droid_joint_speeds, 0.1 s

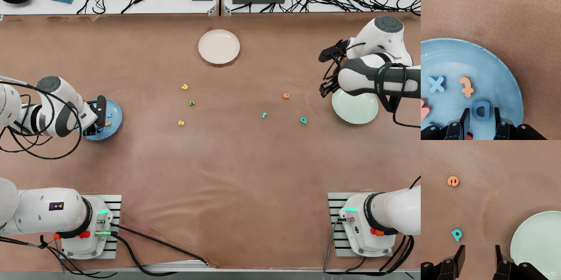R joints 13 -4 2 -144 -1 140 -9, 442 -404 155, 0 1 -100, 41 -91 -1, 44. L joints 5 4 -1 -163 9 167 81, 360 542 31, 0 1 -100, -100 -5 0, 36. Camera -36 52 1027, 32 1 -95, -1 -100 -1

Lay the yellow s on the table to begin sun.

[0.00, 0.00, 0.00, 0.00, 0.00, 0.00, 0.00, 0.51, -0.24, -0.62, -0.08, 0.02, -0.28, -0.66, 0.20, 0.59]
